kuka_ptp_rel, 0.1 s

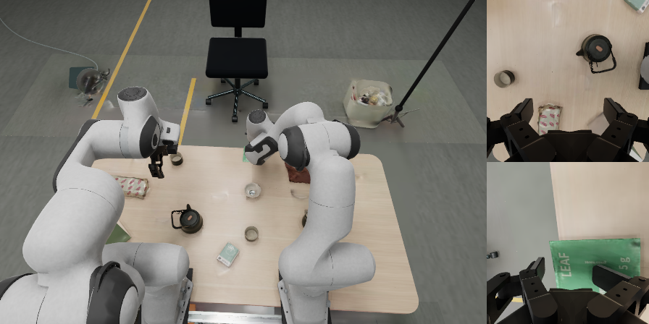R joints 2 40 11 -112 -36 160 97, 628 -97 1, 21 -5 -98, -96 15 -22, 62. L joints -1 -39 1 -152 1 113 45, 337 251 315, 0 0 -100, -100 0 0, 85. Camera -178 -17 1121, 55 -1 -84, 0 -100 1

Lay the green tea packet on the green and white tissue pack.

R: PTP_REL {A1 0.27, A2 -0.03, A3 -0.23, A4 0.02, A5 0.44, A6 0.07, A7 -0.33}
R: GRIP(62.0)
